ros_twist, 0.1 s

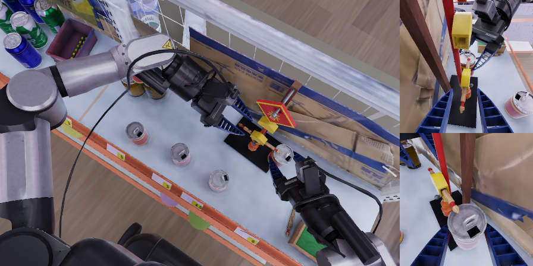R 453 -99 80, 55 68 -49, 79 -62 2, 52. L 458 31 146, 0 -89 -45, -100 0 1, 39. Camera 201 4 843, 25 15 -96, 52 -85 0

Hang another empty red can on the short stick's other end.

right_twist: {linear: {x: -0.022, y: 0.025, z: 0.006}, angular: {x: 0.04, y: 0.08, z: 0.13}}
right_gripper: {position: 0.041}
left_twist: {linear: {x: 0.000, y: 0.000, z: 0.000}, angular: {x: 0.00, y: 0.00, z: 0.00}}
left_gripper: {position: 0.040}
